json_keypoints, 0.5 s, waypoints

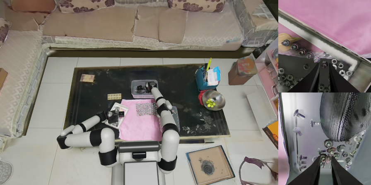R 609 -126 34, 13 0 -99, 99 11 13, 18. L 341 166 30, 2 -35 -94, -100 -6 0, 16. Camera -140 14 1345, 49 -3 -87, -5 -100 1
{"right": {"points": [594.0, -126.0, 152.7, 590.3, -127.9, 31.2, 628.1, -123.8, 36.0]}, "left": {"points": [338.2, 207.6, 142.3, 322.8, 164.5, 30.0, 358.7, 166.6, 30.0]}}

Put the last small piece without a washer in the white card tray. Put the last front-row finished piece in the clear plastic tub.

{"right": {"points": [595.0, -127.5, 155.4, 592.1, -129.8, 33.8, 631.2, -126.0, 39.3]}, "left": {"points": [338.6, 209.6, 140.7, 323.5, 166.9, 28.0, 360.3, 169.2, 28.3]}}
